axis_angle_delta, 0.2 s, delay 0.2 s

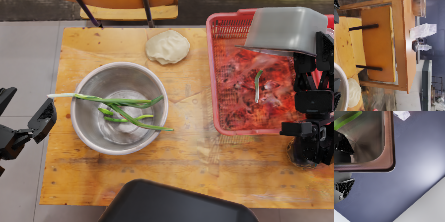R 478 -303 304, 92 11 39, -23 -64 73, 12. L 371 323 262, 92 -28 -28, -29 -96 2, 82. Camera 142 6 852, 29 2 -96, 1 -100 -2

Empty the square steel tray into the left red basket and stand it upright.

right position: -1.1 0.2 -0.3; rotation: -0.21 -0.98 0.06 5.8; gripper: 0.0
